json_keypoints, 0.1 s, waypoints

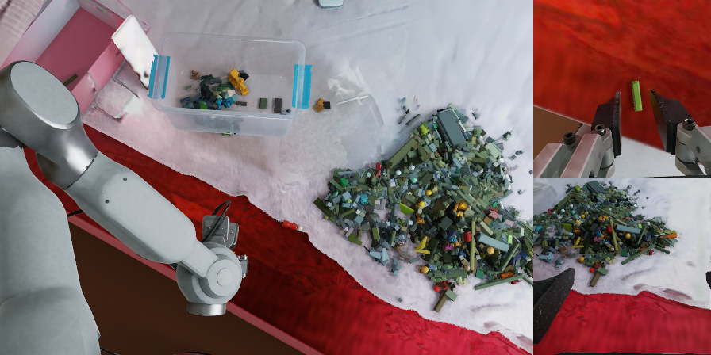R 305 -335 228, 80 20 -57, 25 -97 1, 100. L 261 187 41, 17 7 -98, 41 -91 1, 23. Camera 125 25 1274, 25 14 -96, 48 -88 0
{"right": {"points": [209.9, -359.0, 297.0, 290.5, -277.0, 227.6, 320.2, -393.7, 228.7]}, "left": {"points": [239.6, 178.7, 159.3, 269.5, 167.1, 41.7, 251.6, 206.7, 41.3]}}

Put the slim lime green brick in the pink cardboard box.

{"left": {"points": [236.6, 174.3, 147.7, 266.5, 163.8, 29.9, 246.8, 202.9, 29.6]}}
